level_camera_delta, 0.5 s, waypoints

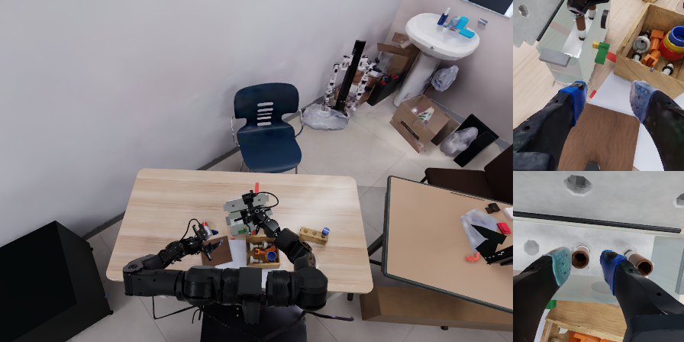R -23 1204 542, -16 89 43, 94 0 35, 25. L -151 1150 413, 76 47 46, 52 1 -86, 36. Camera 1321, 0 84 54, 100 -1 0

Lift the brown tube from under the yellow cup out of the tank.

R499513494498500500475 L500500501500500501499
